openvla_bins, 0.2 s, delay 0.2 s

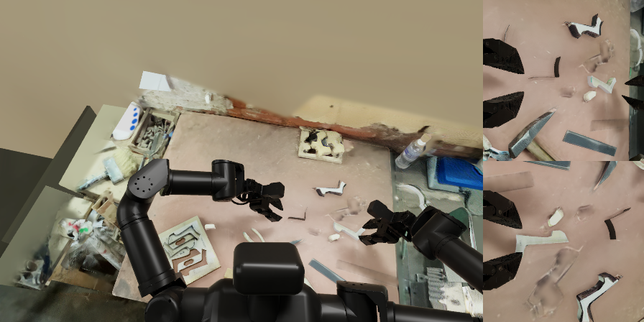R 471 278 1105, -28 31 91, 55 -72 41, 39. L 155 209 1137, 62 47 63, -16 86 -49, 30. Camera 1176, -1 -50 -87

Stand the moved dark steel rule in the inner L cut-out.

128 129 128 127 128 128 107 129 128 128 128 128 128 80
